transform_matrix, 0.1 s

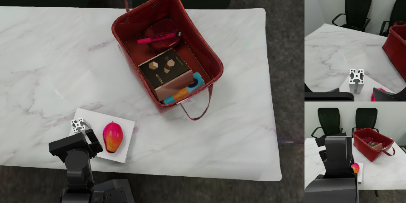R 216 -32 189, 89 0 -46, 2 -100 4, 74. Camera 29 -213 1207, 22 -7 -97, -30 -95 0
matrix: 0.462 0.022 0.886 0.216 0.044 -0.999 0.002 -0.032 0.886 0.038 -0.463 0.189; gripper: 0.074

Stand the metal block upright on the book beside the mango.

matrix: 0.495 -0.006 0.869 0.193 -0.002 -1.000 -0.006 -0.032 0.869 0.002 -0.495 0.210
